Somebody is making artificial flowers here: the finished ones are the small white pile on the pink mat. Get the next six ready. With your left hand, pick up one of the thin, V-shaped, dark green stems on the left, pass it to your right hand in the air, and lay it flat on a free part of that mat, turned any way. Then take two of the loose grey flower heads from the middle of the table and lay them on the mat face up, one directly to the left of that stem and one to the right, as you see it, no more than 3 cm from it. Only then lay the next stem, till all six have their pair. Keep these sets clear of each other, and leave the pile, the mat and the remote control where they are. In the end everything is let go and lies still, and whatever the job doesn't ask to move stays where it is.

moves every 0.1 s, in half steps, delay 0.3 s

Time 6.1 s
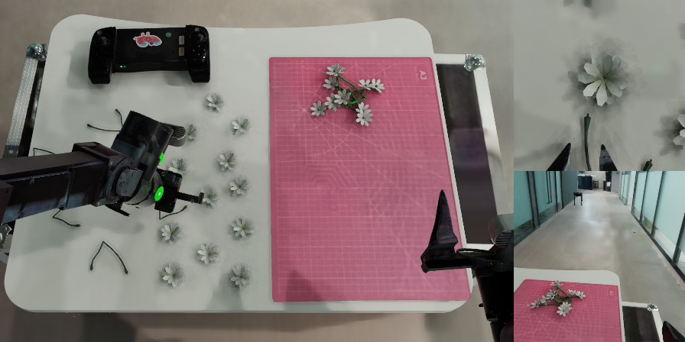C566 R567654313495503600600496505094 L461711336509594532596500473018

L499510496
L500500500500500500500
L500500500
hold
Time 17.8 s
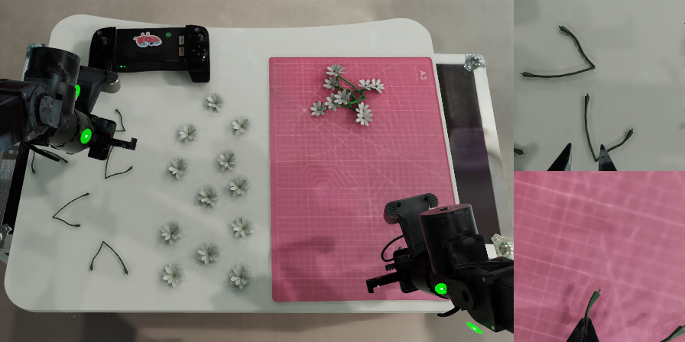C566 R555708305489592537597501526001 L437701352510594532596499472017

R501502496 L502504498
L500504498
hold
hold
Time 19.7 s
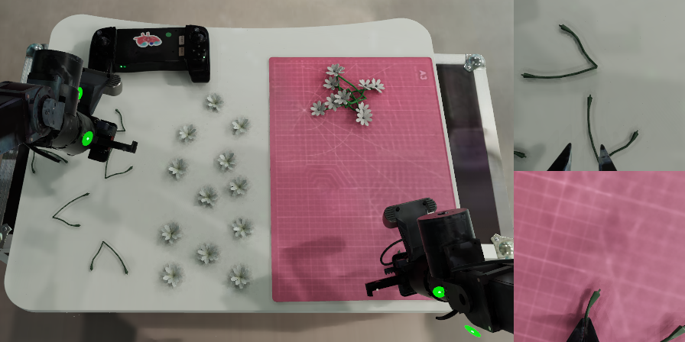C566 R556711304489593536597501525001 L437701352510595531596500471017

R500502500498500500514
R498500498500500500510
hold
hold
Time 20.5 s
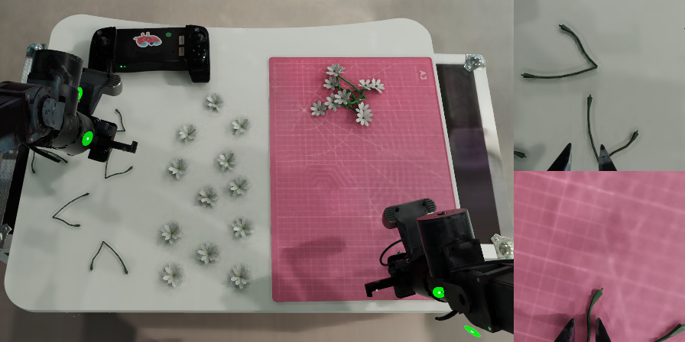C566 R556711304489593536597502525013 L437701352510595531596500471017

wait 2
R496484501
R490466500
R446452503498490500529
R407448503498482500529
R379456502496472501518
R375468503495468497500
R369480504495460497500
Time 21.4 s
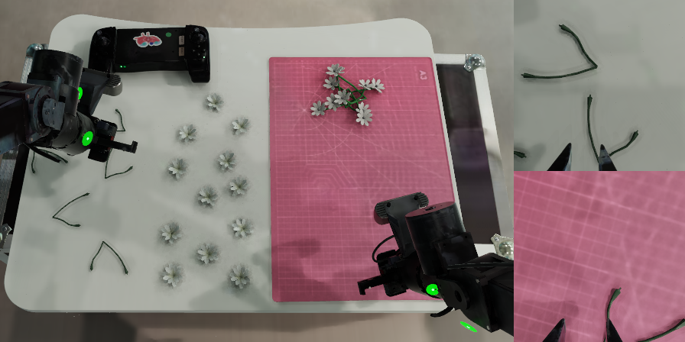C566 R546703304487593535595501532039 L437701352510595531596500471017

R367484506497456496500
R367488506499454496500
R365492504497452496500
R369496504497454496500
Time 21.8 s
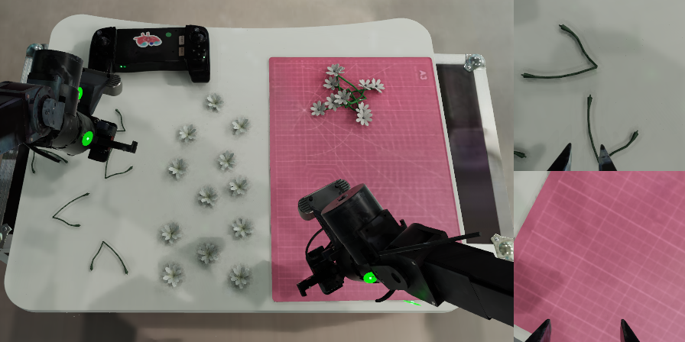C566 R522699305481594528584501555042 L437701352510595531596500471017

R373500503498456498500
R393502502498466498500
R411506501498474498500
R439508502500484500500
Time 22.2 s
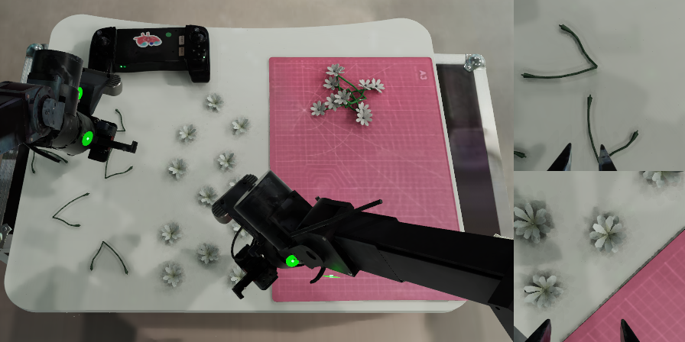C566 R497698307477595521565500576042 L437701352510595531596500471017

R460510503500490500500
R478506502
R488500502
R494496501
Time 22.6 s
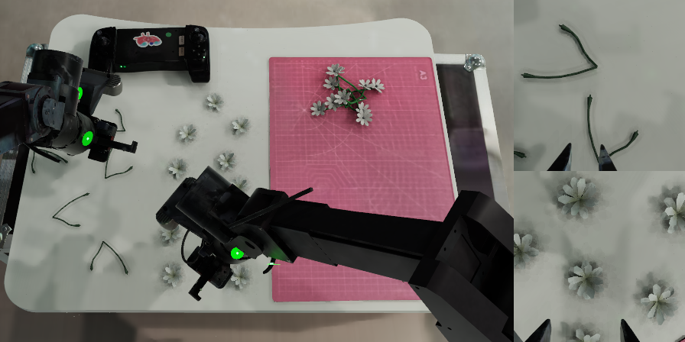C566 R485700307476595517556500583042 L437701352510595531596500471017

R494496501
R494496501
R494496501
R494496501
R496498501
hold
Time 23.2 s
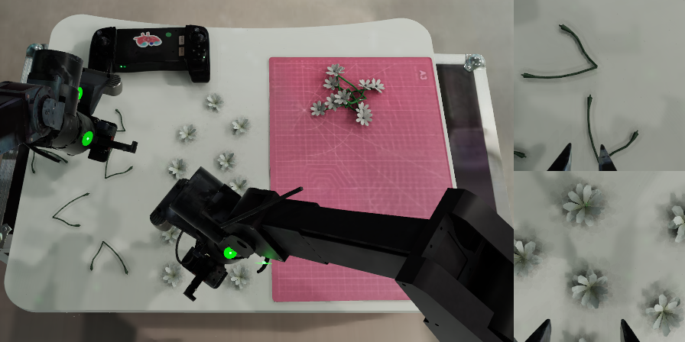C566 R484701307476595517555499583042 L437701352510595531596500471017

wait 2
R496522503
R495544505
R495554507
R495550505
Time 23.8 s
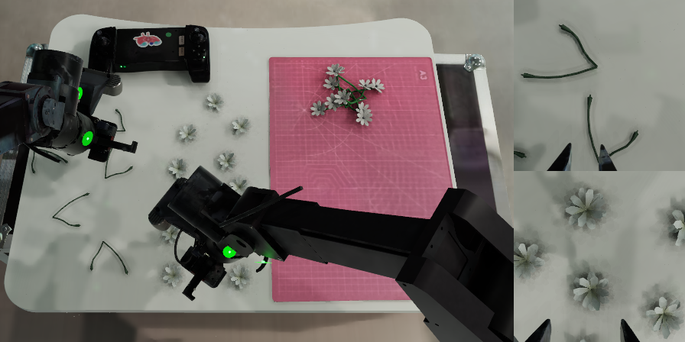C566 R483701307475595517555500584042 L437701352510595531596500471017

R495532505
R497520505
R498510502
R500504502
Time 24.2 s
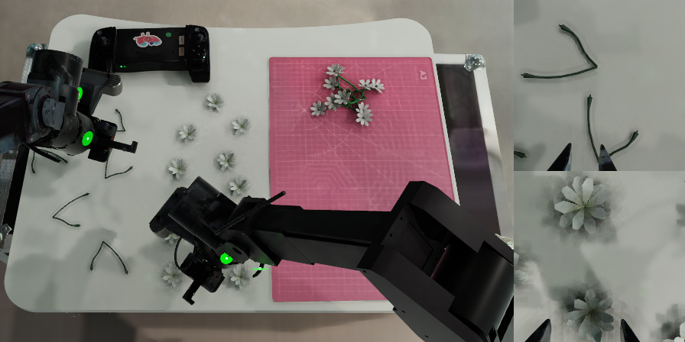C566 R482711307475596516555500584042 L437701352510595531596500471017

R502502502500502502495
R502502502500502502495
R502502500500500500492
R504502497498500500492
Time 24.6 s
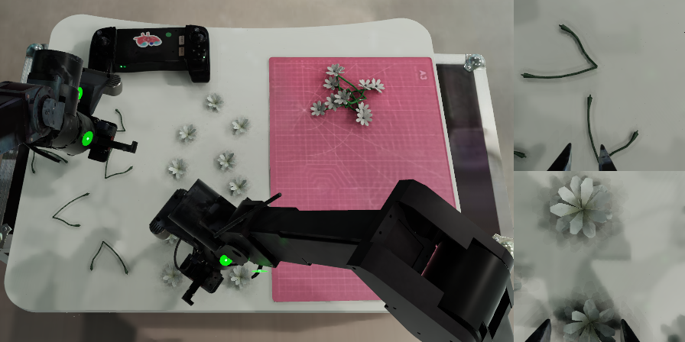C566 R482712308475595517555500584041 L437701352510595531596500471017

R504502497498500500492
R504502497498500500492
R501502496498500498492
R501502496498500498492
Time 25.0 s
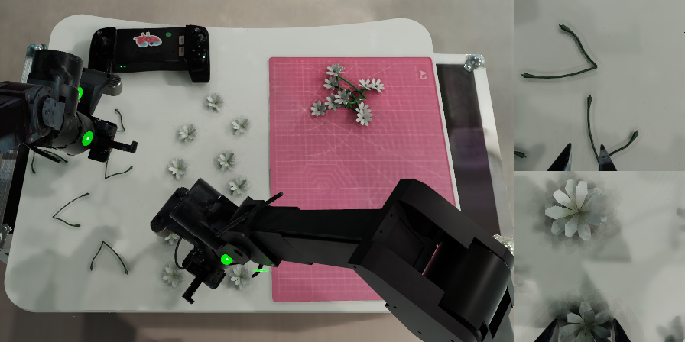C566 R482711309474595518555500583030 L437701352510595531596500471017

R501502496498500498492
R501502496500500498492
R501502496500500498495
R502502498500500500495
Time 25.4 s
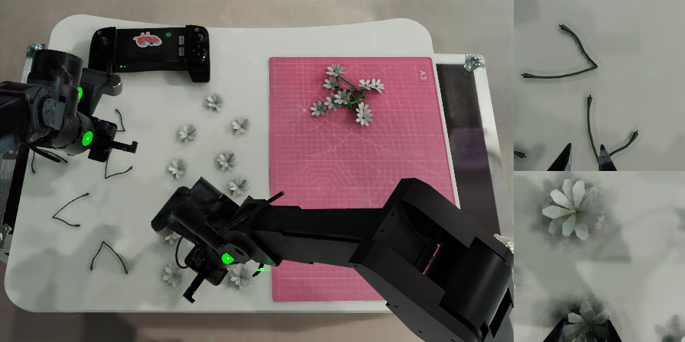C566 R482711309474595517555500583024 L437701352510595531596500471017

R502502500500500500506
hold
hold
hold
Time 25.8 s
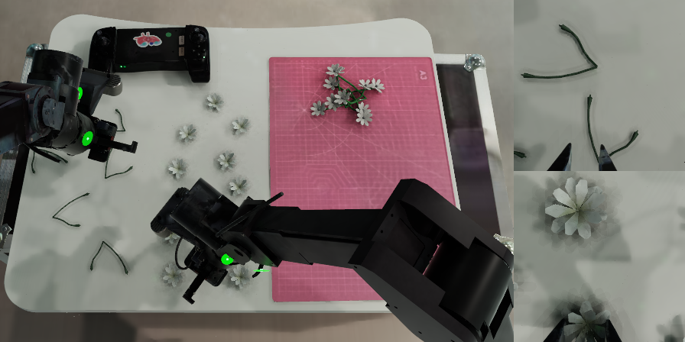C566 R482711308474595517555500584024 L437701352510595531596500471017

R510480498
R518458497
R561442500500510500500
R594434507503520504500
R629452507504532501500
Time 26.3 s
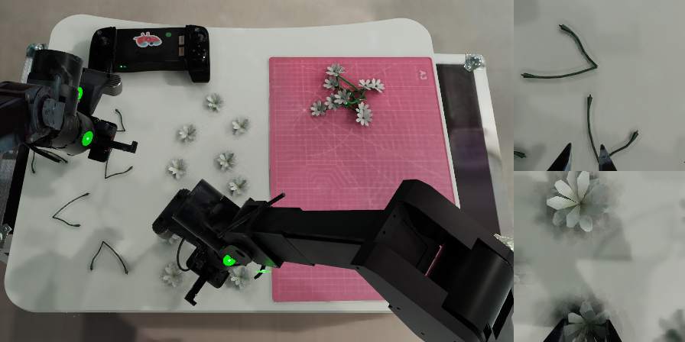C566 R484710306476596515555501584024 L437701352510595531596500471017

R636466504504540501500
R637482506504548501500
R635488510506552501500
R636498512506550501500
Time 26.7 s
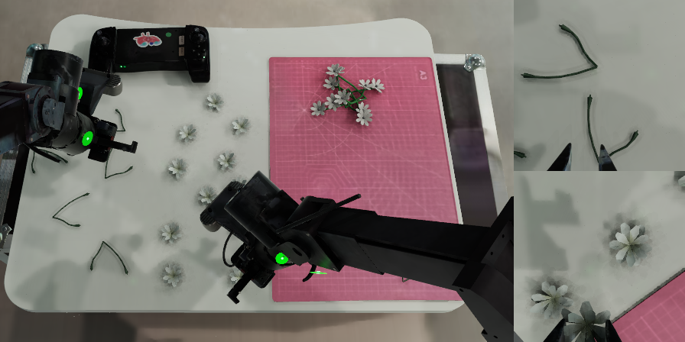C566 R506701304478596518568502574024 L437701352510595531596500471017

R633506510506546501500
R615516511506536501500
R597524512508526501500
R565528515509512503500
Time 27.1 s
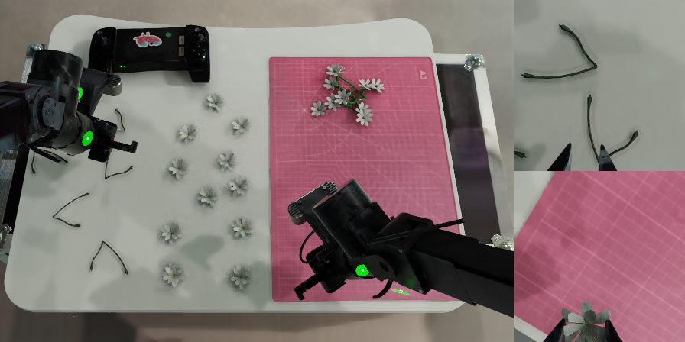C566 R533702303486596524587501549024 L437701352510595531596500471017

R541530515509502503500
R517522517508498501500
R507516517508498501500
R501508518508498501500
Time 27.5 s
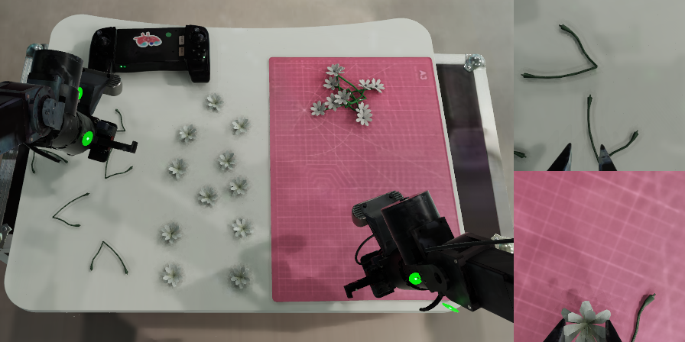C566 R548708303488596526593501538024 L437701352510595531596500471017

R498506514506500501500
R498502514
R498500514506500501500
R499498516506500501514
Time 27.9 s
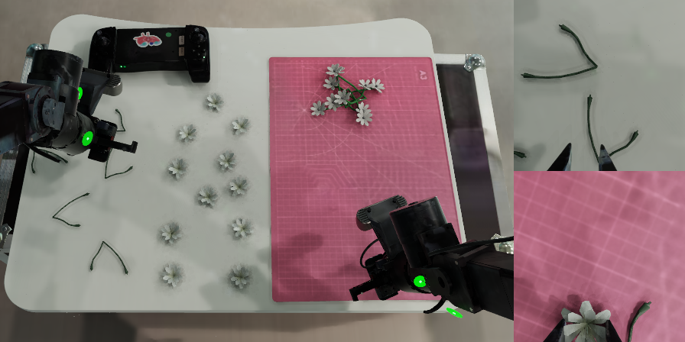C566 R549711303488596526592501539024 L437701352510595531596500471017

R498498514506500501513
R501500516506500499509
R507502515507502495500
R507500515507502495500
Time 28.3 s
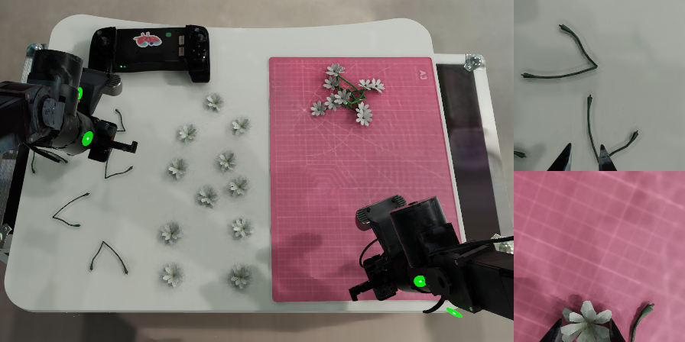C566 R548711303485595526592504539035 L437701352510595531596500471017

R509500515508502497500
R509500515506504497500
R509500515506502497500
R508502513505502495500
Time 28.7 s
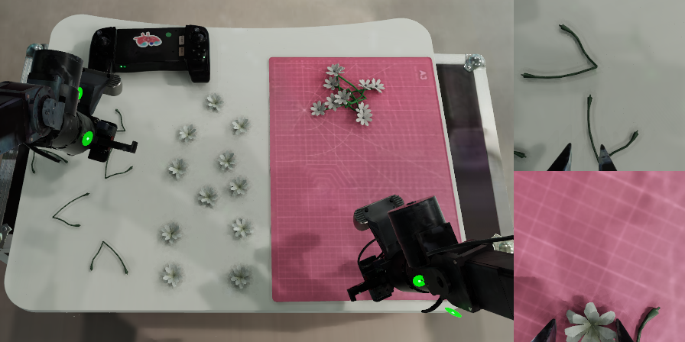C566 R548711303486595526592503540036 L437701352510595531596500471017

R508502513505502495500
R508500513505502495500
R508500513505502495500
R508502513505504495500
R508502513505504495500
R508500513506502497500
R508500513506502497500
R508500513506502497500
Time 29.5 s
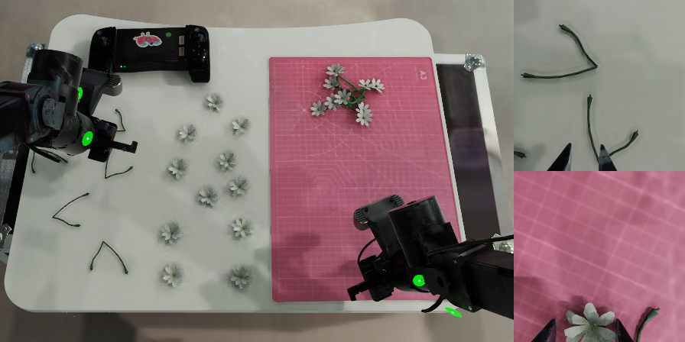C566 R548711303486595526592503540036 L437701352510595531596500471017

R508502513505502495500
R508502513505502495500
R502478512506502497500
R494456511506502497500
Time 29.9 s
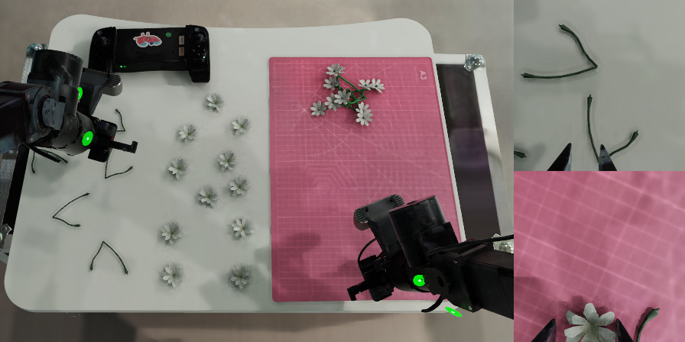C566 R548711303485595526592503540036 L437701352510595531596500471017

R445442501504486497506
R399438492502472498506
R370452485500460498500
R364466486501454496500
R364482486501452496500
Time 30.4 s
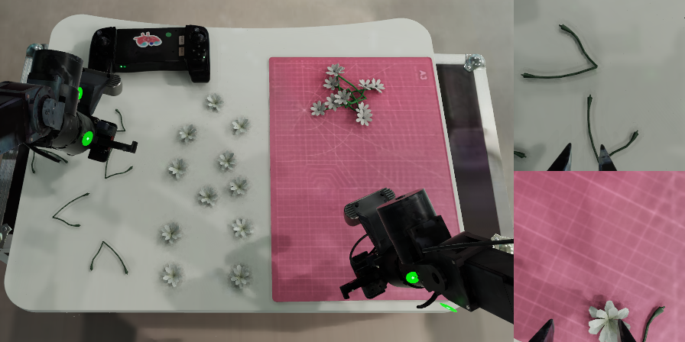C566 R538702302484595525587502550041 L437701352510595531596500471017

R363486490501452496500
R382494495504460497500
R398500497504468499500
R431508499504480499500
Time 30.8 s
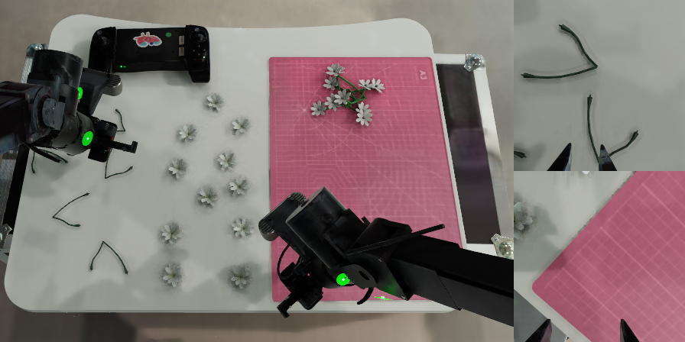C566 R512699299479596517567502574042 L437701352510595531596500471017

R452508504504490501500
R473502509
R484494513
R490492514
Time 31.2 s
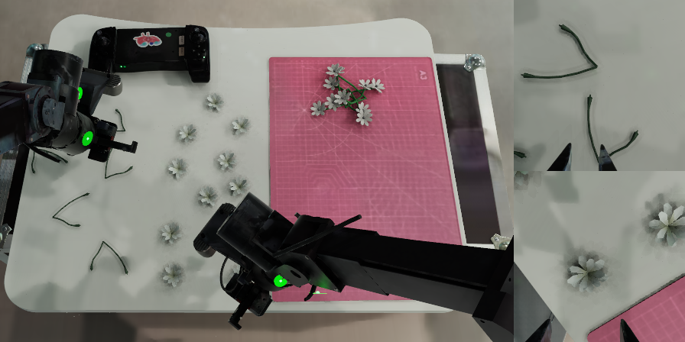C566 R498701297478597513555501584042 L437701352510595531596500471017

R492492512
R492492512
R492492512
R493492509
R497496507
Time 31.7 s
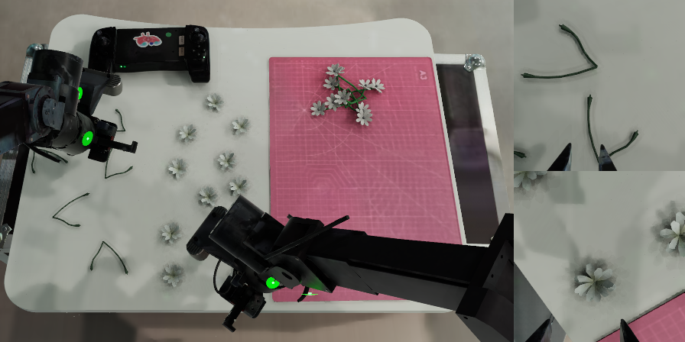C566 R497701297478597513554501584042 L437701352510595531596500471017

R499498504
hold
hold
hold
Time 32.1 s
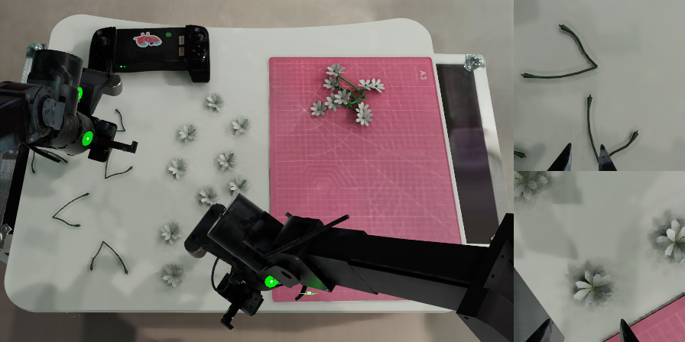C566 R496701298477596515555500584042 L437701352510595531596500471017

hold
R499520504
R495542507
R497554507
R499554504
R498538502
R500526500
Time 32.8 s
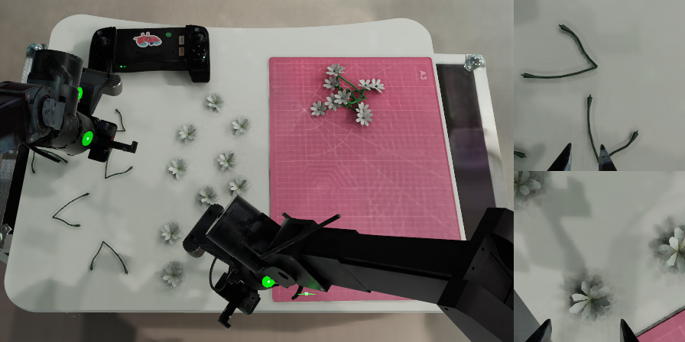C566 R495706299477596515555500584042 L437701352510595531596500471017

R500512500
R502508498
R503506495498500498495
R503504495498500498495
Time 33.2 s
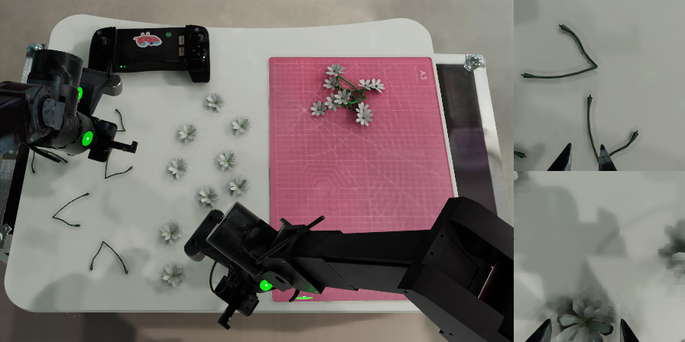C566 R495711300476596516555500584042 L437701352510595531596500471017

R503504495498500498492
R503504495498500498492
R504504497498500498492
R504502497498500498492
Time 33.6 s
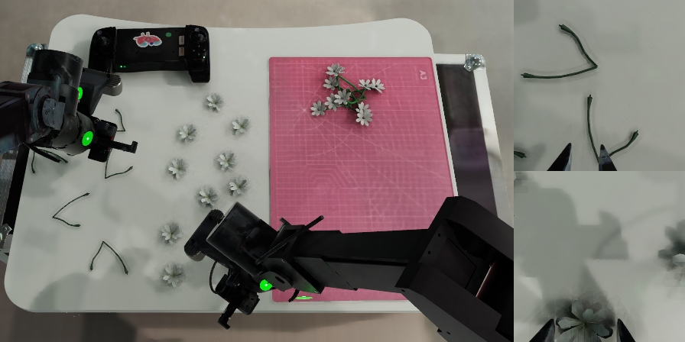C566 R495711300476596516555500584036 L437701352510595531596500471017

R502502498498500498492
R502502498498500498492
R500502498500500500492
R500500498500500500492
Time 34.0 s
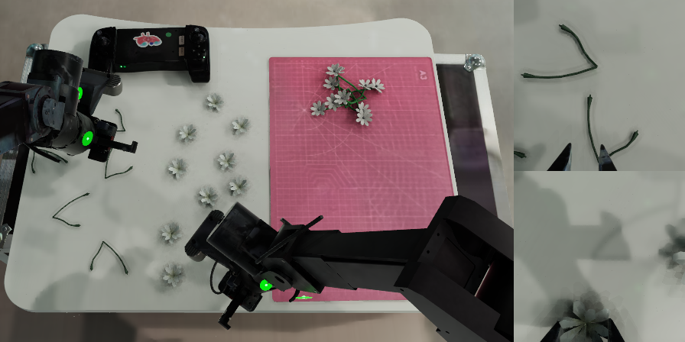C566 R495711299477596515555500584024 L437701352510595531596500471017

R500502500500500500495
R502502500500500500495
R500500500500500500506
hold
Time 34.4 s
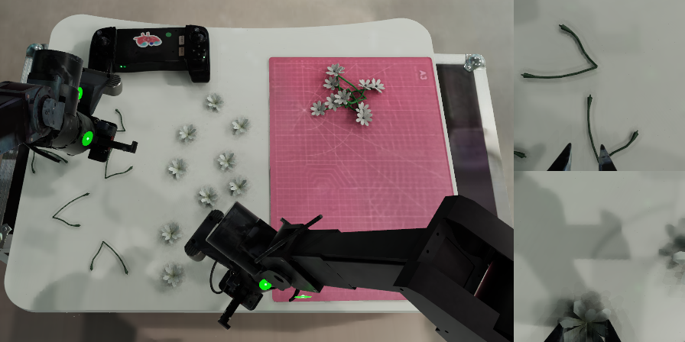C566 R495711299477596515555500584023 L437701352510595531596500471017

hold
hold
R510480500
R520458501
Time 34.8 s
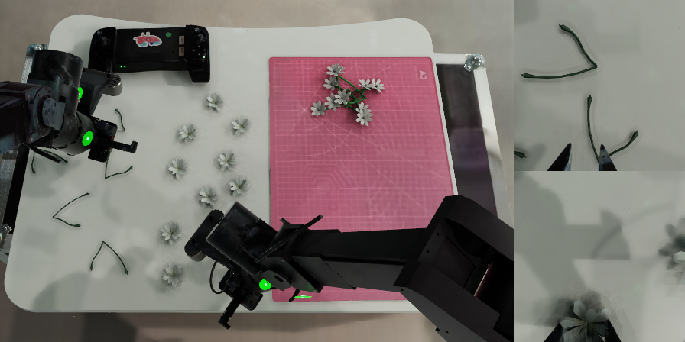C566 R495711299477596515555500584023 L437701352510595531596500471017

R566444505500512500500
R605442509502522500500
R636460512500542498500 L501510504
R638472514500554500500 L501520508
R638484516502564500500 L502534512
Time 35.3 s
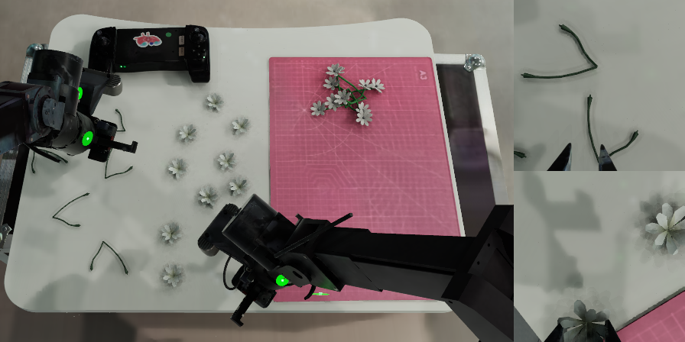C566 R506703300478596516561501580023 L437701352510595531596500471017

R636488514502568500500 L503540516
R636494514502570500500 L503538516
R638500514500570498500 L502532512
R638508514500566498500 L502522510
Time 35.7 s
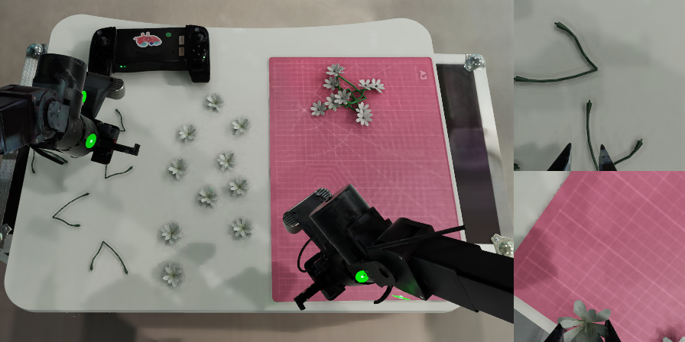C566 R532700301485596523586501552023 L438707353509595530596500471017

R640512513502560498500 L503518506
R624518512502546498500 L501512504
R606524515504532499500 L500510502
R574530516504514499500 L502510498
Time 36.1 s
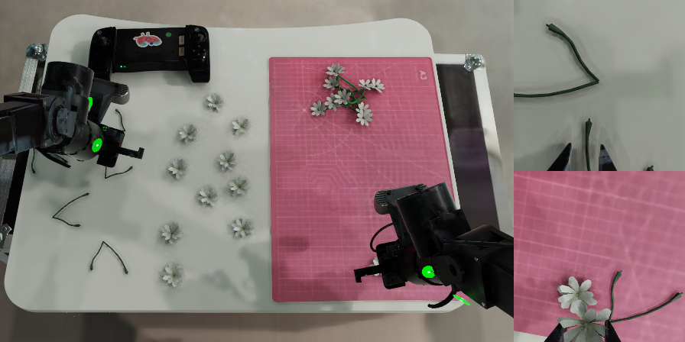C566 R558701303497597526600501509023 L438712354509595531596500471017

R551532514 L501510496
R524526512506496499500 L499510494498502500495
R512520512506496499500 L501510494498502500495
R504512512 L501510494498500498493
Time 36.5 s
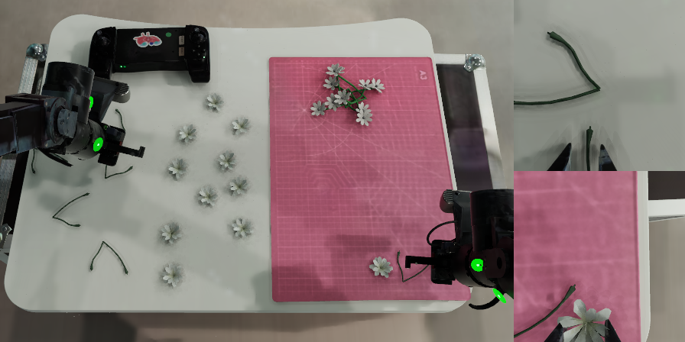C566 R574707304501597526600500494023 L438712355510594532596500471017

R504506510 L503510491498500498494
R503502506 L503510491496502499495
R503500506 L504510489496502499495
R503500506502500498514 L504510487496502499495
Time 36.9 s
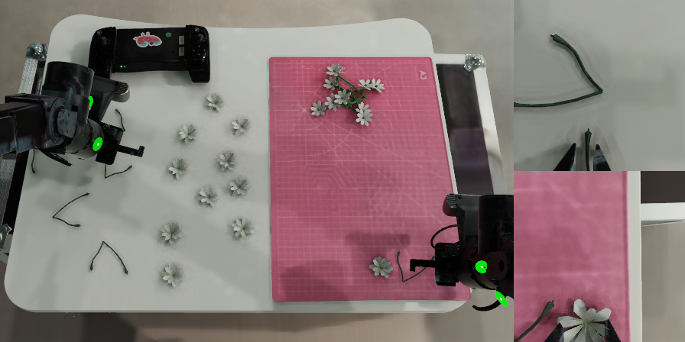C566 R575711305501596527600501495023 L437712356509594534596501471007

R503500506502500498514 L504510487
R505500505502500498509 L504510489
R511500502 L504510487495502497500
R511500502 L506510489495502497506
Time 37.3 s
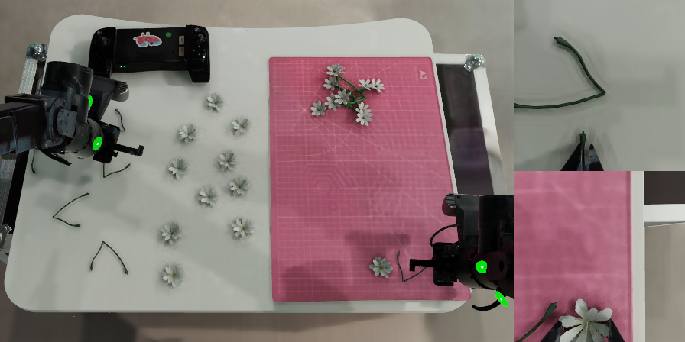C566 R574711305499596527600503496034 L437712356509594534596501471003

R511500502501502494500 L506510489
R511500502501502494500 L506510487
R511500502501502494500 L506508487
R511500502501502494500 L504510489
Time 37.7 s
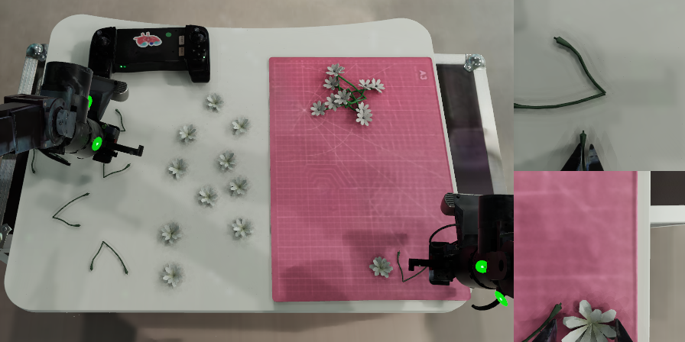C566 R574711305499596528600503496035 L437712356509594534596501471003

R511500502501502494500 L506510489
R511500502 L506510487
R511500502 L506510487
R511500502 L504510489
R511500502 L504510487
R509484503 L508486487
R509468503 L510464486
R489438510500500500500 L532430483485492480500
R472418515501500506500 L549400492480482463500
R449408521501496518495 L566404485471474446500
R433410523503494530495 L571422476464470439500
R419416528505492542492 L573436474459468436500
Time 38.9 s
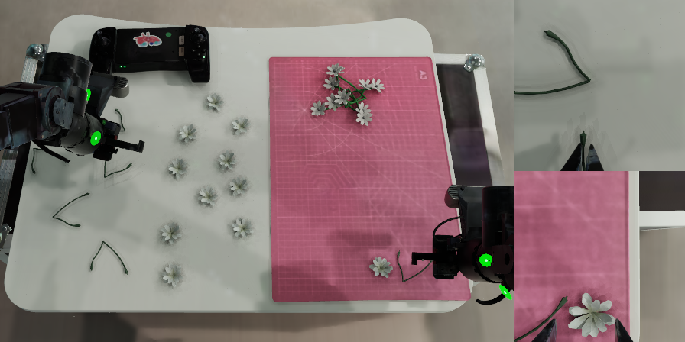C566 R572701308499596530600502497035 L442702355518594527596489474003

R416418532506492548492 L571440478459466436500
R413422535509490553493 L571446478459466436500
R411424537509488555500 L570446482461468436500
R411428539509488557500 L571446486463468433500
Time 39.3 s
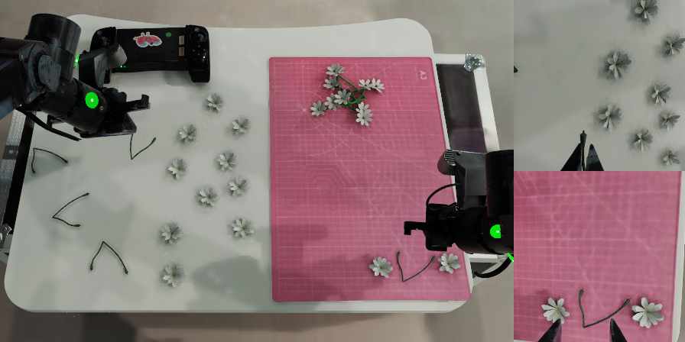C566 R559685313476592532597525501026 L455689352549586514587451499003

R410426543514488559500 L571448488463468433500
R408424546516488558500 L569446491465468437500
R408422546516486560500 L566440495469470438500
R411424547516486558500 L564440495474474443500
